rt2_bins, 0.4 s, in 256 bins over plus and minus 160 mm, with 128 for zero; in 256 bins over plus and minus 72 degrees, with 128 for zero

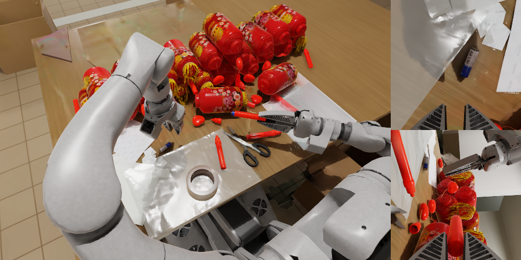R 345 -188 116, 77 64 -5, 8 -2 100, 20. L 494 77 85, 15 -21 -96, 87 50 3, 22. Camera 55 287 749, 48 -33 -81, -56 -83 0

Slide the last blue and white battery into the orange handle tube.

0 128 128 128 128 128 128 255 130 137 123 129 129 116 205
